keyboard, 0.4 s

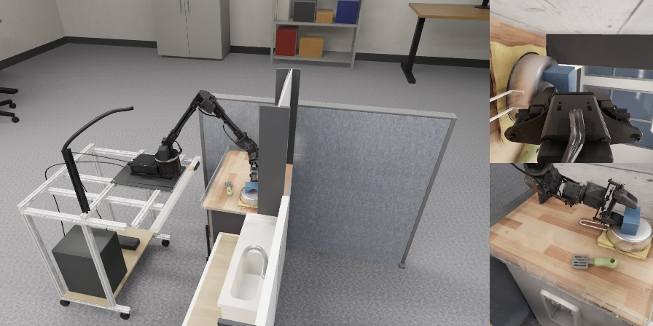R 28 751 1018, -3 26 -97, -1 -97 -26, 37. Camera 821, 0 55 84, 100 0 0

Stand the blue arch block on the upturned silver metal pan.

> d1 r1 z5
